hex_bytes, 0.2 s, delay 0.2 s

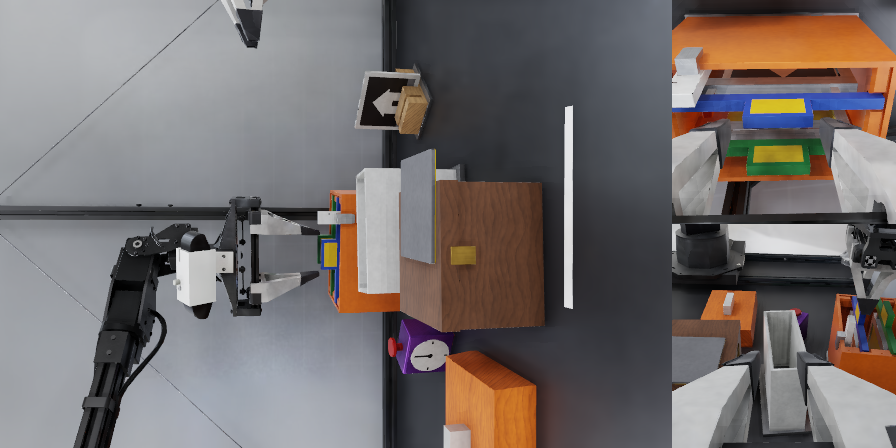R -485 1 190, -2 7 -100, -100 -6 1, 20. L -596 71 -51, -1 100 1, -12 1 -99, 49. Camera 227, -98 17 -2, 17 98 0

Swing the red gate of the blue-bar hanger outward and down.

800800800800800800A9A80A80285B8107F38032CC
